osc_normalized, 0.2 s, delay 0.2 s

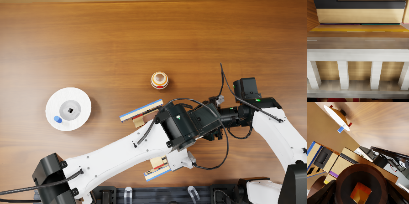R 209 -77 148, -5 93 -37, -70 -29 -65, 52. L 180 2 182, 24 12 -96, -40 92 1, 63. Camera 33 30 903, 31 0 -95, -2 -100 0

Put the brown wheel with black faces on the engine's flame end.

[-0.002, -0.001, -0.001, -0.006, 0.007, 0.000, -0.54, 0.000, 0.026, 0.007, -0.003, 0.005, 0.012, -0.10]
